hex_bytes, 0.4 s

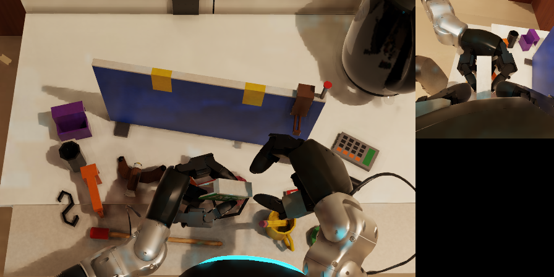R 85 679 231, -82 57 1, -7 -12 99, 28, tips -30 65 126, -27 101 122, -56 44 54. L 53 739 235, 99 16 3, -1 -14 99, 20, tips 6 73 129, 3 99 133, 43 41 59. Camera 871, 2 92 40, 100 -2 0

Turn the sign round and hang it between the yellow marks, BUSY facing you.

8027F9806800800800A098008008008008008008008008007FE7E48039177F97A9F6D800800800800800800800800800
